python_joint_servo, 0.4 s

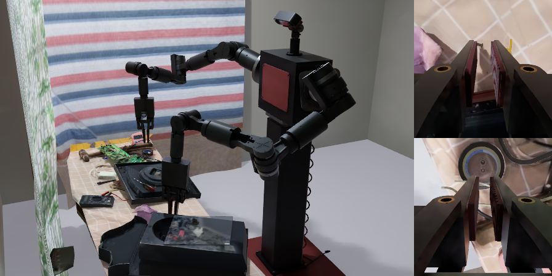R joints -73 39 99 -96 68 110 -40, 492 -443 76, -1 1 -100, 94 -34 -1, 10. L joints 28 69 -45 -70 -60 90 67, 550 246 29, 6 -6 -100, -82 56 -8, 13. Camera 936 1676 867, -32 -88 -34, -94 34 0
right.servo_j([-1.274, 0.684, 1.719, -1.678, 1.181, 1.923, -0.705])
right.gripper.move(0.010)
left.servo_j([0.493, 1.205, -0.787, -1.215, -1.039, 1.574, 1.178])
left.gripper.move(0.013)

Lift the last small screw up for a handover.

right.gripper.move(0.012)
left.servo_j([0.479, 1.217, -0.783, -1.184, -1.040, 1.584, 0.839])
left.gripper.move(0.012)
